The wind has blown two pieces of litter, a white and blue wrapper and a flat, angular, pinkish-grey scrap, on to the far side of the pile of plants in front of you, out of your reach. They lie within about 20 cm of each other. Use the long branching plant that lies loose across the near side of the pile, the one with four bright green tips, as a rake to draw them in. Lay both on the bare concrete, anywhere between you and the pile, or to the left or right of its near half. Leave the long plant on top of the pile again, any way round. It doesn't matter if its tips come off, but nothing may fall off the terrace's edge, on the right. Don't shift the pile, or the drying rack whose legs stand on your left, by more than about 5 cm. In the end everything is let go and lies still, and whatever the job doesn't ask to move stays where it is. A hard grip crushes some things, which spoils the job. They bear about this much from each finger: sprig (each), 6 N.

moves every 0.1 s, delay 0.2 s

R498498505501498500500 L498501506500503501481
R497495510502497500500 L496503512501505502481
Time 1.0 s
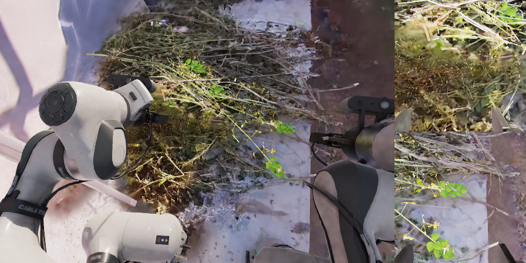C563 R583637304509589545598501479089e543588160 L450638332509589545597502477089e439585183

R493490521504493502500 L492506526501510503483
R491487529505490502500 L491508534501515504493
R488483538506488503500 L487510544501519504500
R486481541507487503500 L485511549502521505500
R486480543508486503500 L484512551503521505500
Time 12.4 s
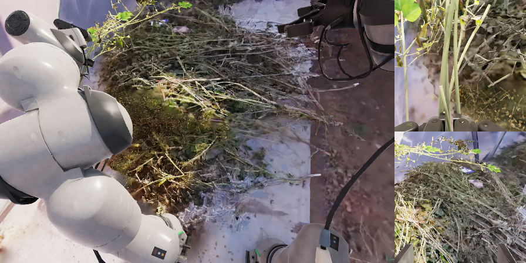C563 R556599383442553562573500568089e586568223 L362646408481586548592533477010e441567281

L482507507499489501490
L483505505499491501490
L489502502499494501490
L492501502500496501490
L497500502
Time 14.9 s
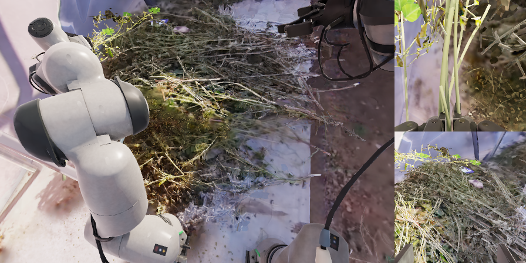C563 R556599383442553562573500568089e586568223 L353664409470589535593535491010e443577296

L503529500494504501490
L505525500495505500490
L506517499497505500490
L506513499498506500490
L507507499498508500490
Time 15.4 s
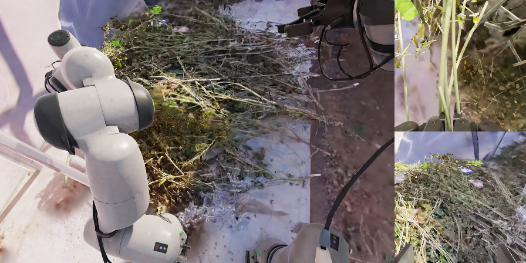C563 R556599383442553562573500568089e586568223 L354678409471592528592535481010e443582301

L508504500499509499490
L508500500500509499490
L509501499500508499490
L511503499500508499490
L511502499500509499490e492492491
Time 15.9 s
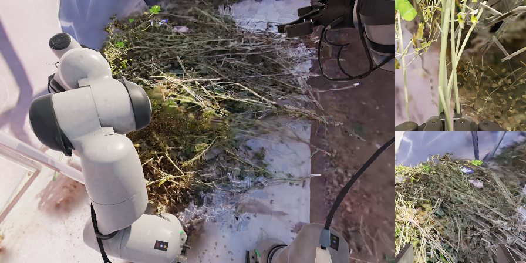C563 R556599383442553562573500568089e586568223 L357679409475592531588535468010e441581300

L513501499500509499490e492492490
L513500498500509499490
L515501499500509499490
L515502499500509499490
L513502499499509499490
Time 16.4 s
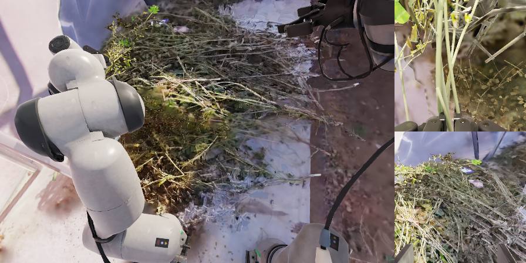C563 R556599383442553562573500568089e586568223 L361679409479592534583535456011e439578297

L511501499499508499490
L508501499500505499490
L507501498500503499490
L505501498
L504501499
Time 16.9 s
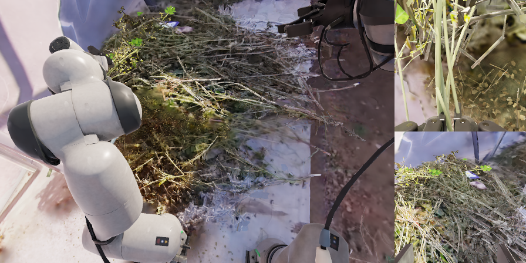C563 R556599383442553562573500568089e586568223 L365679410483592536578535448011e438577296

L503501499
L503501499
L503501499
L503501499
L502500499
L501500499
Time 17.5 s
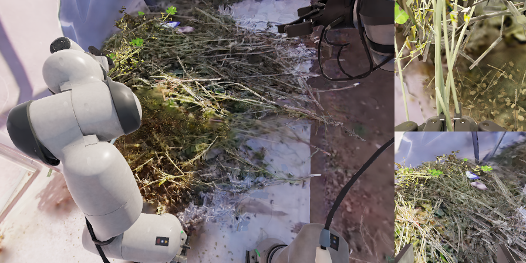C563 R556599383442553562573500568089e586568223 L366680410483592536578534448011e438576295

hold
hold
hold
hold
hold
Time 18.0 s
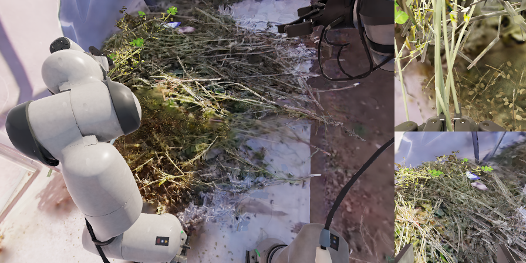C563 R556599383442553562573500568089e586568223 L366680409484592536578534447011e438576295

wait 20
L503500500500501500490
L505500500500502500490
L510500501500504500490
L512501501500505500490
L513501504500505500490
L511501507500504500490
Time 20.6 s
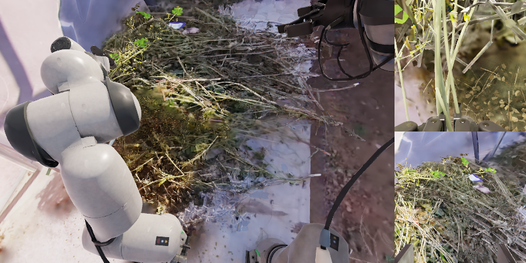C563 R556599383442553562573500568089e586568223 L370680410486592536575534443011e438576295

L503501515
L496502522500498500490
L488503531500496500490
L487503535500495500490
L487502538500497500490
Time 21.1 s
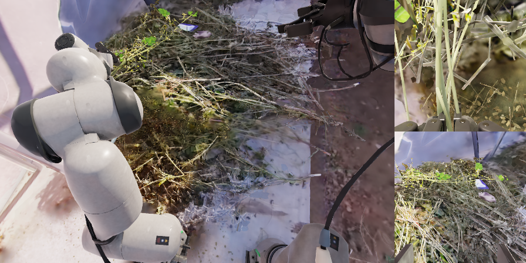C563 R556599383442553562573500568089e586568223 L371680418487592537574534442011e438580299

L488501538
L491501538
L492502538
L494502532500502500490
L496501527500504500490
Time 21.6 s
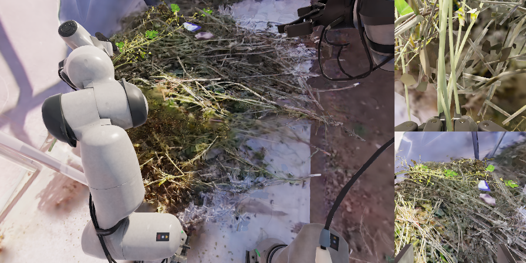C563 R556599383442553562573500568089e586568223 L366681437486592536575534443011e433594310

L497500515500505500490
L500500509500506500490
L502501503500507500490
L502501500500507500490
L502501499500507500490
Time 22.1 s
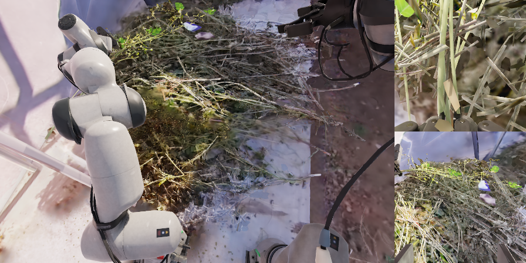C563 R556599383442553562573500568089e586568223 L365681444490592538569534435010e428603315

L502500498500507500490
L502500497500508500490
L502501496500508500490
L503501492500507499490
L503500489500507500490
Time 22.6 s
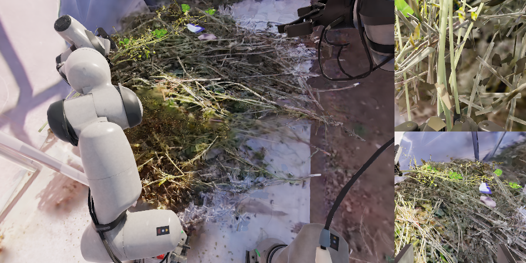C563 R556599383442553562573500568089e586568223 L366681443496592539558534426010e427601313

L503500484500508500490
L502500482500508500490
L502501480500507500490
L502500480500507501490
L501501481500507501490e496483486
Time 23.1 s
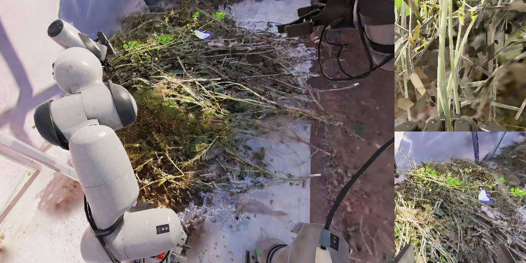C563 R556599383442553562573500568089e586568223 L368681435502592538547533418010e425594309

L499501483500506500490e494486487
L499501489500503500490
L501501493500502500490
L502501498
hold
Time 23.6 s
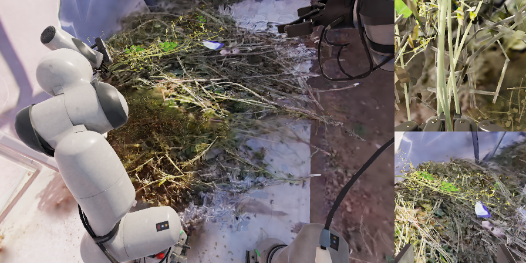C563 R556599383442553562573500568089e586568223 L369681428506592538539533414010e424588304

hold
hold
hold
L500501503501498501490
L502500505
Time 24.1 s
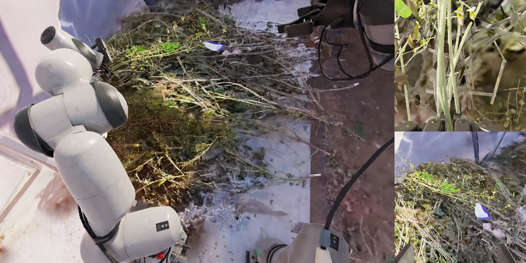C563 R556599383442553562573500568089e586568223 L369681428506592538539533414010e425588304

L506500511502496501490
L507499515503494501490
L510499521504495501490
L512499524504496501490
L514498528504499501490
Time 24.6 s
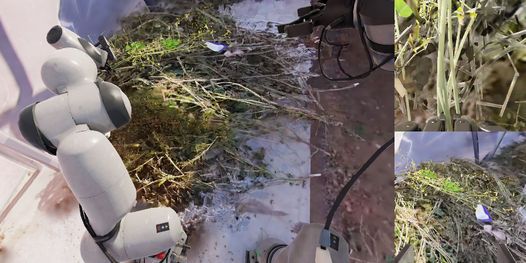C563 R556599383442553562573500568089e586568223 L373680434502590543544537418010e427589306

L516499529504501502490
L519500531504504502490
L521500532504506503490
L523501532504507503490
L524502531503507503490
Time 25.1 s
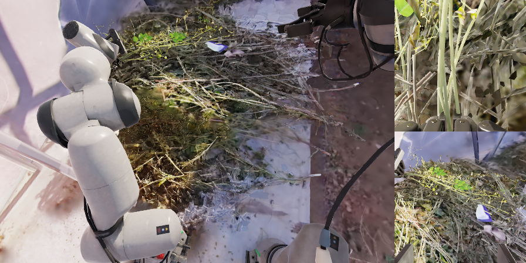C563 R556599383442553562573500568089e586568223 L382680449502587549538545419010e429596311

L526503531503507503490
L528504531502507504490
L528505529502507504490
L528504528501507504490
L524504521501507503490
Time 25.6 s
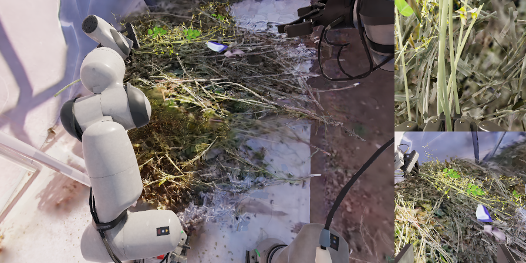C563 R556599383442553562573500568089e586568223 L397681464503585553524551417010e431607317

L524504516500508502490
L520505508500508501490
L518504503500509500490
L516504499500509500490
L515504496499509500490
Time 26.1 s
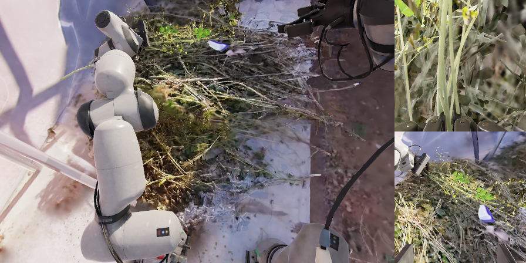C563 R556599383442553562573500568089e586568223 L407682471507584554510553416010e433616321

L516504495499510500490
L516505494499510499490
L512505490499508499490
L511504485498508500490
L509503478498507500490
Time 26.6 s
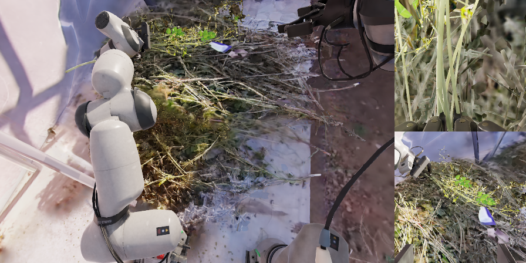C563 R556599383442553562573500568089e586568223 L412683470514584553497553416010e432612319

L505503474498506499490
L501504469498505500490
L500503467497505500490
L500503467498505500490e492471481
L499503468498505500490e490474481
